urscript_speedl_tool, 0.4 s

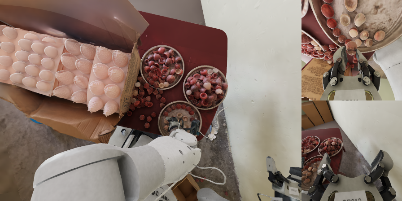R 501 407 -237, 28 29 91, 95 2 -30, 126. L 111 619 -140, -1 98 17, -4 17 -98, 26. Camera 704, 0 100 -4, 100 0 0

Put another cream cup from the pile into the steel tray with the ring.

speedl(in_tool([0.000, 0.000, 0.000, 0.00, 0.00, 0.00]), a=5) # right
rq_move(0) # right
speedl(in_tool([0.038, 0.038, -0.001, -0.02, 0.11, 0.24]), a=5) # left
rq_move(213) # left
